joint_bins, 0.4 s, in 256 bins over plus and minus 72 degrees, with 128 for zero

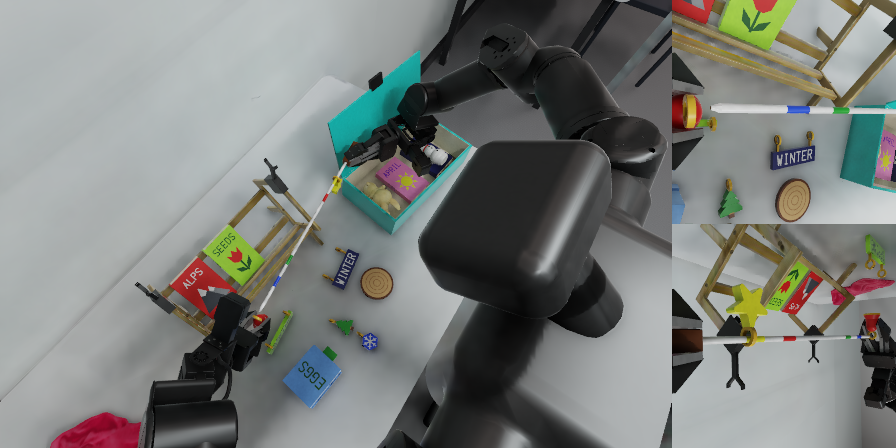R joints 111 -123 -57 -61 41 -34 -70, 432 -278 215, 43 90 0, 0 0 100, 18. L joints -17 66 -41 -120 26 31 -43, 360 173 191, 11 -64 -76, -98 -17 0, 26. Camera 135 202 989, 26 -35 -90, -81 -58 0

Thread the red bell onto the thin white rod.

128 128 128 128 128 128 128 0 122 119 125 126 125 139 128 38
